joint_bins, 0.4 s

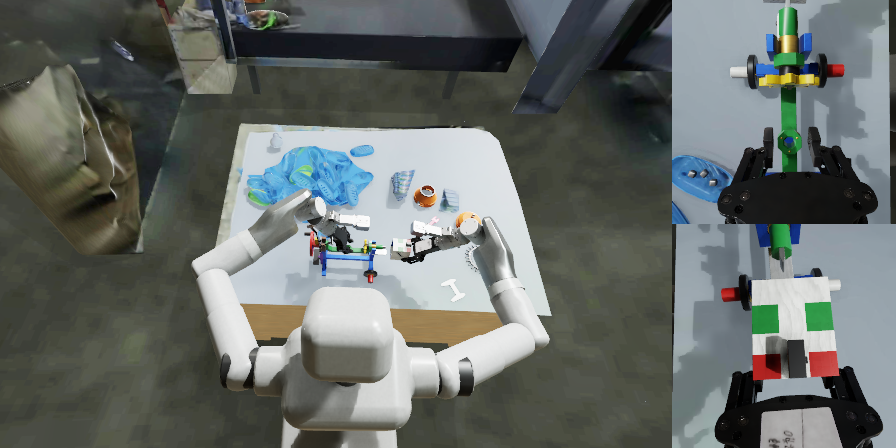R joints 48 58 -53 -77 27 8 74, 445 -220 115, 5 71 -70, 100 -7 0, 48. L joints -75 29 79 -85 -27 45 -60, 448 -17 151, 1 -50 -86, -100 2 -2, 32. Camera -122 19 1243, 51 1 -86, 3 -100 1

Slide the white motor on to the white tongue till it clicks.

145 127 105 134 135 121 129 135 122 129 136 128 119 126 134 113
